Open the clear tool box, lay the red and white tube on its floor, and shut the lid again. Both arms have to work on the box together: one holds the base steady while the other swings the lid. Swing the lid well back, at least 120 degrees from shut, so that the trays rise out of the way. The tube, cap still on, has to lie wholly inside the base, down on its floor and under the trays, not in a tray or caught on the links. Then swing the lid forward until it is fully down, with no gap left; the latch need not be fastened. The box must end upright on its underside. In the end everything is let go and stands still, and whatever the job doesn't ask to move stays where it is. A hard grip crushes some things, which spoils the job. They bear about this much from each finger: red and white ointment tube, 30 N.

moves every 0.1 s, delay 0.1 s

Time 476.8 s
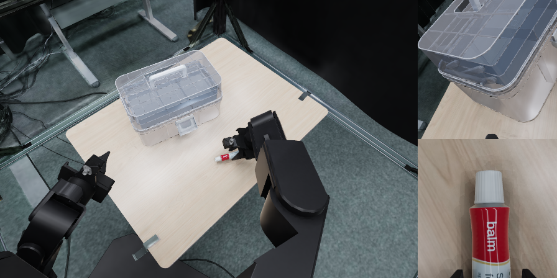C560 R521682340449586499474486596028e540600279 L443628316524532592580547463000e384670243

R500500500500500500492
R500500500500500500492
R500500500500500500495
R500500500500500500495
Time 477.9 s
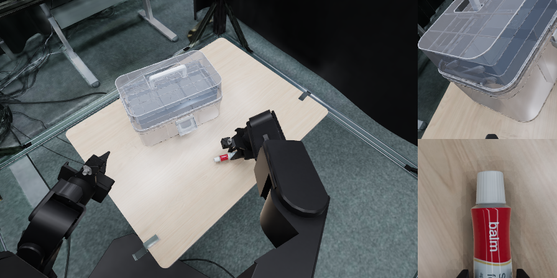C560 R518681338449586496474489596025e543599277 L443628316524532592580547463000e384670243

R482444499503505501500
R470453498505505502500
R461471495504506503500
R456489489502506506500
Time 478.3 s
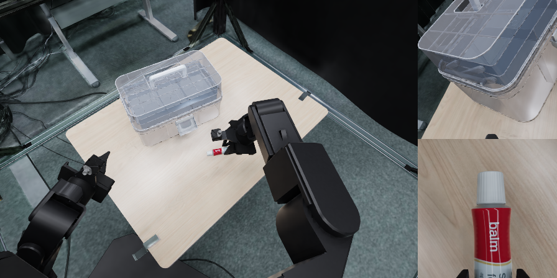C560 R511665337453588505485486598025e551603270 L443628316524532592580547463000e384670243

R457501484500507506500e498550482
R456497488501507505500e498532486
R467497490502506499500
R465498488501507501500
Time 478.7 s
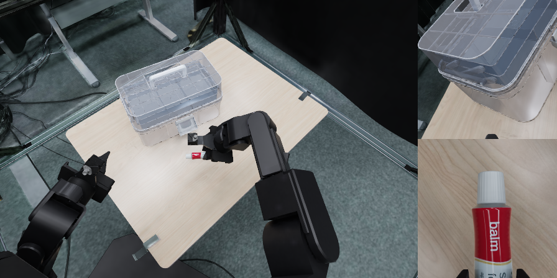C560 R495664333449585512499485599025e551618264 L443628316524532592580547463000e384670243

R465505481499505499500
R465505479499505500500e501511492
R465503482500506500500
R464502480500505500500
